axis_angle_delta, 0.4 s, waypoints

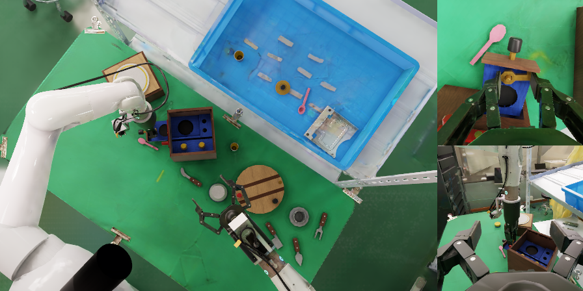R 371 -66 377, 21 97 -11, 98 -22 -1, 93. L 436 231 50, 0 0 -100, 60 80 0, 42. Camera 329 -141 1539, 13 10 -99, 60 -80 0

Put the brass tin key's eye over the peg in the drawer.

left position: -0.1 0.1 0.0; rotation: 0.45 0.81 -0.37 0.1; gripper: 5.7
